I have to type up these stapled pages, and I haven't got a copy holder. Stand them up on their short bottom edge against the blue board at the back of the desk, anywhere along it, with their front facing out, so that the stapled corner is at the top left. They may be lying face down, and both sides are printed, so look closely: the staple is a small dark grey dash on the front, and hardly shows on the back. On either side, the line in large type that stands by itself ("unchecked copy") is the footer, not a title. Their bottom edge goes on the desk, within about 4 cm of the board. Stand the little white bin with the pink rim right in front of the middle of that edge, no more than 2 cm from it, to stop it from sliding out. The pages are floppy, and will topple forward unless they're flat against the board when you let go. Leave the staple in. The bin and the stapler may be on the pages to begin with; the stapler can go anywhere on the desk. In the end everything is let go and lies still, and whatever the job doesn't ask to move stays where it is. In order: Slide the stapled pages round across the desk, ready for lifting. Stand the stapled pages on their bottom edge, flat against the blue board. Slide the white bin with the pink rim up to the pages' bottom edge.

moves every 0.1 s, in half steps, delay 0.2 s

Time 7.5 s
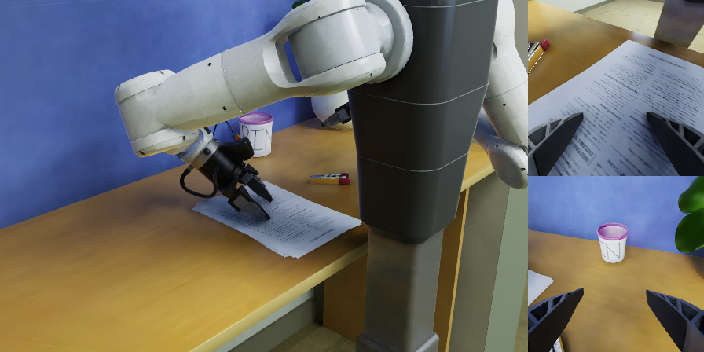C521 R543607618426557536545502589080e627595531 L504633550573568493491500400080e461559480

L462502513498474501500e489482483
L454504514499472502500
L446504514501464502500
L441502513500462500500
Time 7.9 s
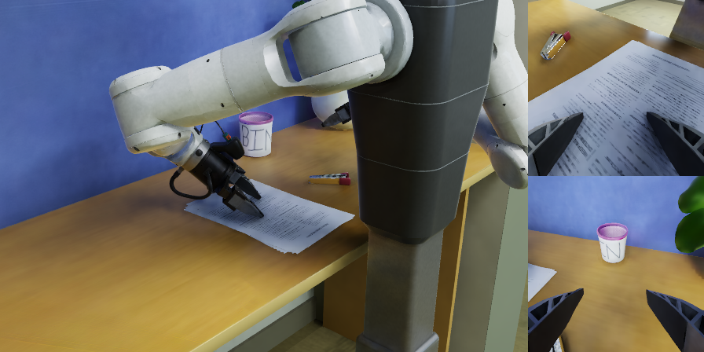C521 R543607618426557536545502589080e627595531 L497633554573568507509500400080e460557477

L442502507498462501500
L441504505498460501500
L442502500500462500500
L443502496500462500500
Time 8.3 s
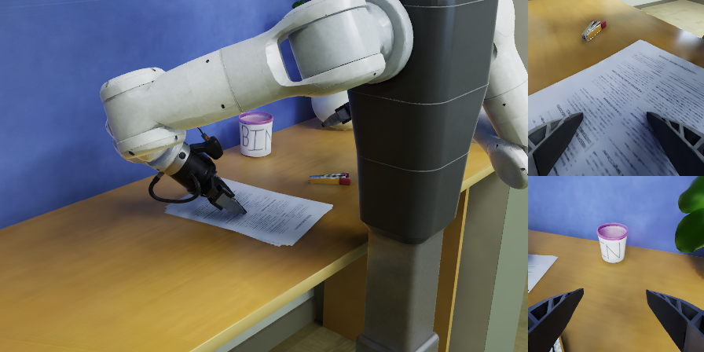C521 R543607618426557536545502589080e627595531 L485633556568568527537500407080e459556469

L441502492498462501500
L444504487498462501500
L445502485500462500500
L446502480499462498500
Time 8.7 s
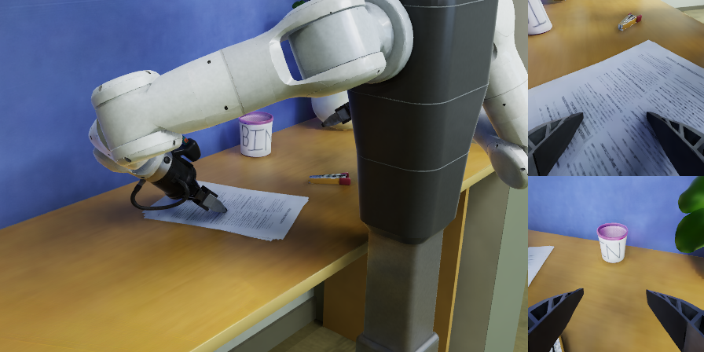C521 R543607618426557536545502589080e627595531 L472633556557568545562500421080e459555459

L449504475499462498500e515504444
L450504473500462500500e516502441
L453504468500462500500
L454504465498462499500
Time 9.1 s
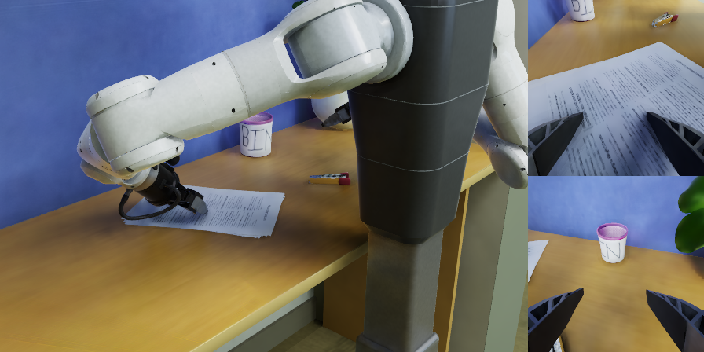C521 R543607618426557536545502589080e627595531 L462633553545568558579501439080e460554449

L457504460498462499500
L458504458498462501500
L462504455498462501500
L466504454499464498500
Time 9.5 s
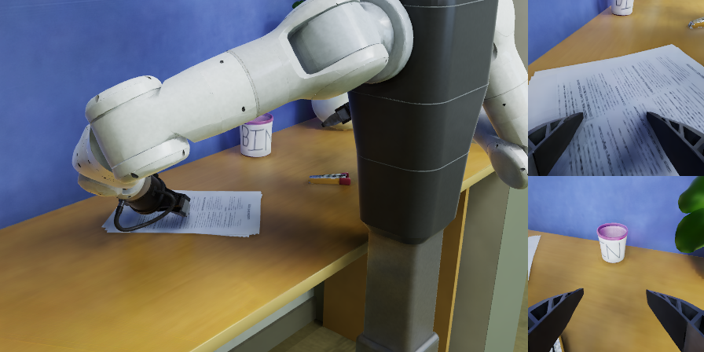C521 R543607618426557536545502589080e627595531 L450633545523568570595501468080e464551437

L469504451499464498500
L470504448498462499500
L478504446498462499500
L480504445498464499500
